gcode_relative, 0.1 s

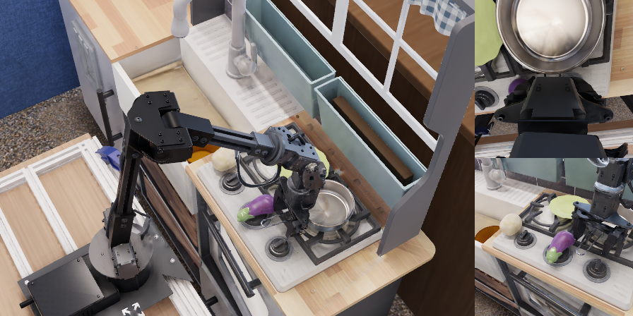R 271 -70 45, -14 3 -99, -20 -98 -1, 51. Camera -148 -586 1102, 31 51 -80, 85 -53 0

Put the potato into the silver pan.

G91 G1 X0.5 Y0.7 Z5.3 A0.0 B0.0 C0.0 S51.8
